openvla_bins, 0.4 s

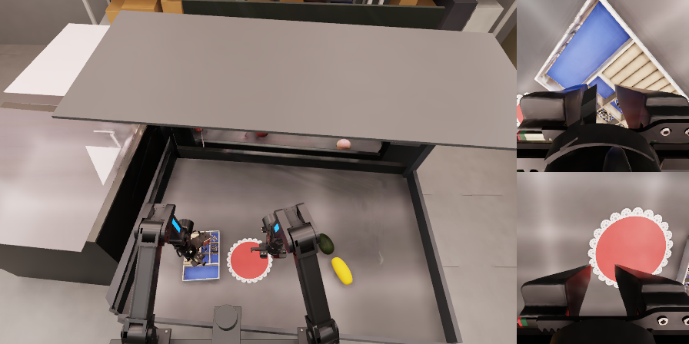R 48 344 1230, -12 58 80, -99 -3 -13, 30. L -262 373 1298, 19 57 80, -73 -46 50, 35. Camera 1344, 2 -57 -82

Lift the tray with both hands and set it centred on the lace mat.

42 132 160 131 112 133 93 96 150 113 104 65 21 109
